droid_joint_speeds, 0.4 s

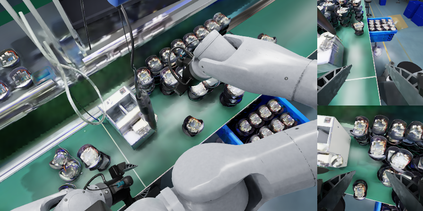R joints -49 29 31 -124 96 49 4, 284 -406 192, 29 5 -96, 21 -98 1, 72. L joints 17 -49 28 -138 -60 30 12, 125 -91 107, -6 -70 -71, -100 9 0, 81. Camera 45 -114 841, 32 -24 -92, -61 -79 -1

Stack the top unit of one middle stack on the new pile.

[-0.32, -0.54, 0.57, 0.44, 0.58, 0.30, -0.72, 0.11, 0.00, 0.00, 0.00, 0.00, 0.00, 0.00, 0.00, 0.00]
